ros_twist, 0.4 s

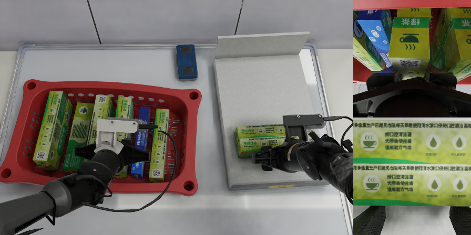R 273 -253 76, 32 1 -95, 1 -100 -1, 68. L 320 127 86, 65 -9 -75, 11 99 -1, 27. Camera 7 0 868, 43 -1 -90, -3 -100 0

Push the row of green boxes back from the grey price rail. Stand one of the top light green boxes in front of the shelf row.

right_twist: {linear: {x: -0.036, y: 0.005, z: 0.032}, angular: {x: 0.02, y: 0.05, z: -0.06}}
right_gripper: {position: 0.066}
left_twist: {linear: {x: -0.003, y: -0.010, z: 0.095}, angular: {x: 0.01, y: 0.00, z: -0.01}}
left_gripper: {position: 0.010}
